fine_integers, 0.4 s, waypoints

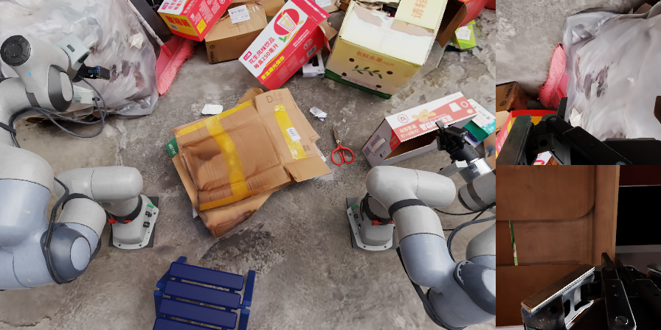R 264 -672 261, 90 43 1, -1 -2 100, 4. L 352 530 407, 49 0 -87, 1 100 1, 87. Camera -302 19 1228, 38 0 -92, 1 -100 0
26444,-67226,26133,9744,15091,15501,399,35172,53047,40721,207,26291,79,8733

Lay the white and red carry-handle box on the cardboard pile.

25815,-62485,39952,6741,18353,14553,0,35173,53047,40723,207,26290,80,8800
